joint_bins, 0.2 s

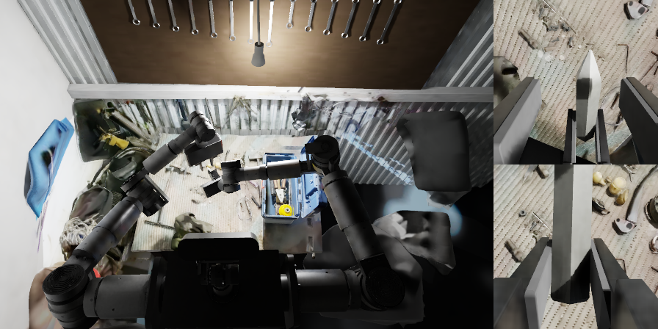R joints 5 104 -15 -76 61 61 73, 504 67 188, 54 28 -79, 47 -88 1, 17. L joints -153 -104 142 -65 -45 113 -88, 551 99 239, -2 -1 -100, 46 -89 0, 40. Camera -138 -50 1319, 54 -2 -84, -3 -100 1

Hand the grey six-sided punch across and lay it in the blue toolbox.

128 128 128 128 128 128 128 2 128 128 128 128 128 128 128 129
